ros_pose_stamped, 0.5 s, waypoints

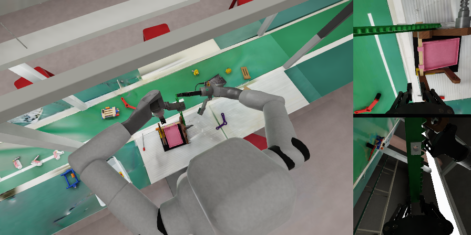R 476 -92 175, 28 95 10, -50 5 87, 18. L 389 49 152, -1 -7 -100, -99 15 0, 18. Camera 129 95 1014, 26 -13 -96, -45 -89 0
right_pose: {position: {x: 0.4755, y: -0.0922, z: 0.1754}, orientation: {x: -0.076, y: 0.666, z: 0.683, w: 0.289}}
right_gripper: {position: 0.0178}
left_pose: {position: {x: 0.3888, y: 0.0488, z: 0.1519}, orientation: {x: 0.652, y: -0.757, z: 0.025, w: 0.028}}
left_gripper: {position: 0.0182}

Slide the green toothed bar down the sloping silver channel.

right_pose: {position: {x: 0.4657, y: -0.0894, z: 0.1674}, orientation: {x: -0.072, y: 0.668, z: 0.683, w: 0.288}}
right_gripper: {position: 0.0000}
left_pose: {position: {x: 0.3894, y: 0.0491, z: 0.1526}, orientation: {x: 0.652, y: -0.757, z: 0.025, w: 0.028}}
left_gripper: {position: 0.0175}
